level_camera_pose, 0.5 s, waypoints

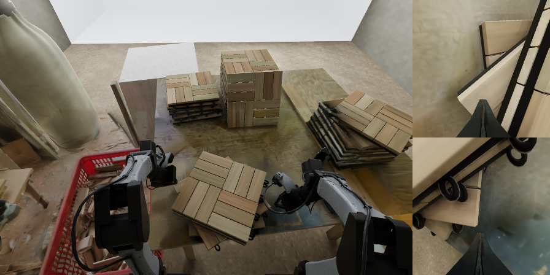R 263 750 323, -44 89 14, 76 28 58, 0. L -140 745 421, 42 88 21, 90 -43 -2, 0. Camera 825, -1 75 66, 100 1 0
R566687331456589514576528558000 L465686355542588521590457498000

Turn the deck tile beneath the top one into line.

R570688362453588495549531582000 L455687326530590530570458558000
